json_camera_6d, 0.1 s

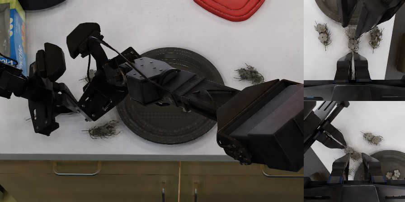R -104 -14 923, -40 13 91, 60 -71 36, 29. L -152 15 952, 61 27 74, 19 86 -47, 3. Camera 852, -4 -48 -88
{"right": {"position": [-0.104, -0.014, 0.923], "rotation": [-0.694, -0.689, -0.207, 0.600, -0.713, 0.362], "gripper": 0.029}, "left": {"position": [-0.152, 0.015, 0.952], "rotation": [0.769, -0.427, -0.475, 0.188, 0.862, -0.471], "gripper": 0.003}}

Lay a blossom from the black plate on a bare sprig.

{"right": {"position": [-0.082, -0.021, 0.913], "rotation": [-0.675, -0.715, -0.184, 0.637, -0.690, 0.345], "gripper": 0.028}, "left": {"position": [-0.152, 0.015, 0.952], "rotation": [0.770, -0.426, -0.474, 0.186, 0.862, -0.472], "gripper": 0.020}}
